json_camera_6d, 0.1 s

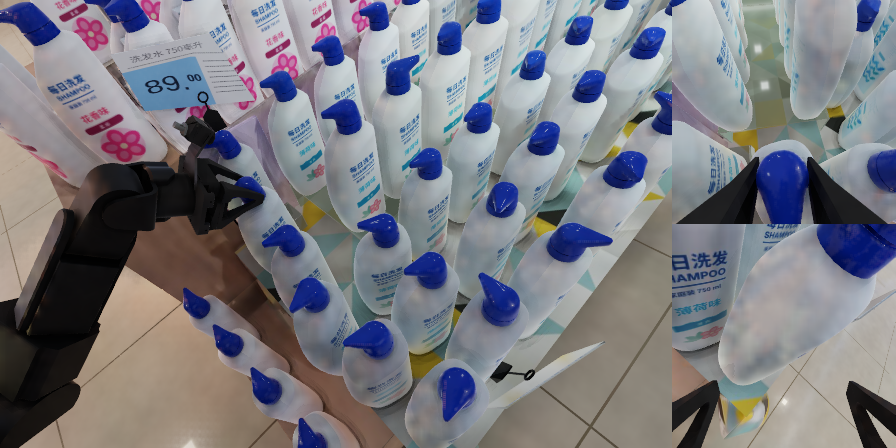R 120 262 363, 49 -29 82, 80 -21 -56, 99. L -128 -49 509, 77 -10 64, 55 61 -57, 36. Camera 597, -21 -56 -80
{"right": {"position": [0.120, 0.262, 0.363], "rotation": [-0.332, -0.935, -0.127, 0.805, -0.211, -0.555], "gripper": 0.099}, "left": {"position": [-0.128, -0.049, 0.509], "rotation": [0.332, -0.786, -0.521, 0.551, 0.610, -0.569], "gripper": 0.036}}

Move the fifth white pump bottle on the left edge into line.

{"right": {"position": [0.120, 0.262, 0.363], "rotation": [-0.332, -0.935, -0.127, 0.805, -0.211, -0.555], "gripper": 0.099}, "left": {"position": [-0.135, -0.051, 0.514], "rotation": [0.330, -0.789, -0.518, 0.553, 0.607, -0.570], "gripper": 0.000}}
